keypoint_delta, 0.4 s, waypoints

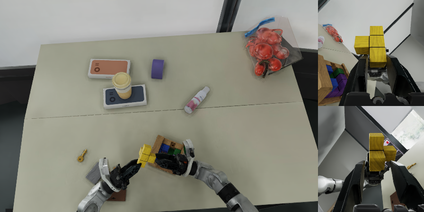R -20 879 229, -91 -37 18, -16 72 68, 35. L -86 879 216, 77 -35 53, 15 -71 -69, 23. Camera 1058, -2 90 43, 100 2 0

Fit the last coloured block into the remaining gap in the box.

R584482476466586527521594555 L537475496504600544484573521
